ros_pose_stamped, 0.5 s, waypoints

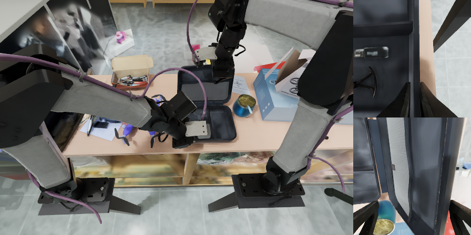R 381 -165 175, 21 5 -98, 98 0 21, 85. L 161 -73 34, 2 -56 -83, -100 2 -4, 10. Camera -87 -1 558, 56 -2 -83, -3 -100 1
right_pose: {position: {x: 0.3807, y: -0.1650, z: 0.1752}, orientation: {x: 0.699, y: 0.706, z: 0.094, w: 0.056}}
right_gripper: {position: 0.0848}
left_pose: {position: {x: 0.1611, y: -0.0733, z: 0.0345}, orientation: {x: 0.665, y: -0.686, z: 0.219, w: 0.196}}
left_gripper: {position: 0.0100}

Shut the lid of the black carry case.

right_pose: {position: {x: 0.2887, y: -0.1716, z: 0.1835}, orientation: {x: 0.693, y: 0.718, z: 0.038, w: 0.047}}
right_gripper: {position: 0.0850}
left_gripper: {position: 0.0006}
